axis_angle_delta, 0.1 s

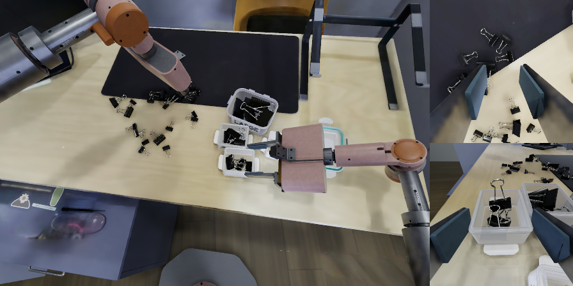R 480 -126 45, 0 90 -44, 100 0 1, 64. L 654 82 81, 20 -15 -97, -55 -83 1, 34. Camera 293 -95 569, 39 11 -91, 13 -99 -6

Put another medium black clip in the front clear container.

right position: -0.1 -0.1 -0.2; rotation: -0.95 0.15 0.29 0.2; gripper: 5.9
left position: 1.8 1.7 -1.4; rotation: 0.01 -0.10 0.99 5.0; gripper: 3.4
